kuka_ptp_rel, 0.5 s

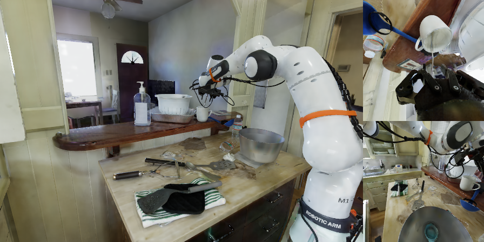R joints -15 33 -18 -80 -1 150 35, 743 -433 307, 46 -43 -78, 83 52 20, 50. Camera 16 638 488, 64 -72 -26, -74 -67 3

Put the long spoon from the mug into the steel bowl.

PTP_REL {A1 -0.23, A2 0.28, A3 0.19, A4 0.32, A5 0.12, A6 0.02, A7 -0.56}
GRIP(10.1)
